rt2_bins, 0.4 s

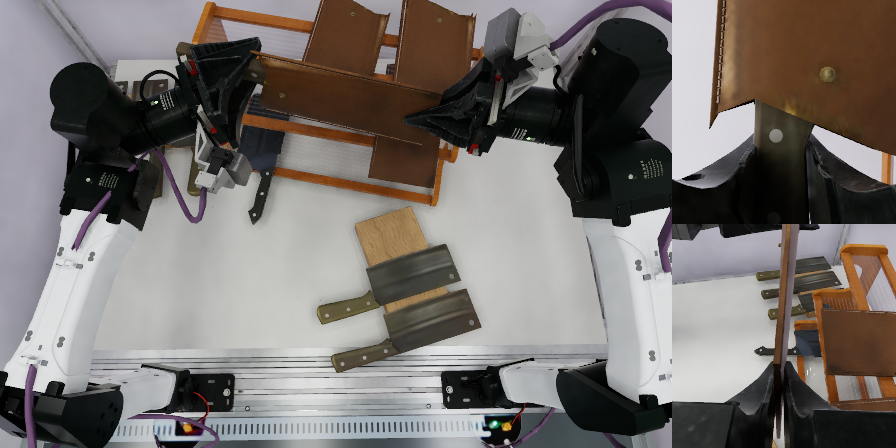R 336 -89 449, 26 96 -11, 97 -25 4, 6. L 411 105 453, 36 -93 7, -2 -8 -100, 30. Camera 56 15 885, 31 -2 -95, -1 -100 1

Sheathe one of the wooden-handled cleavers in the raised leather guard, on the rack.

0 127 126 128 128 128 128 255 129 131 128 130 128 128 255
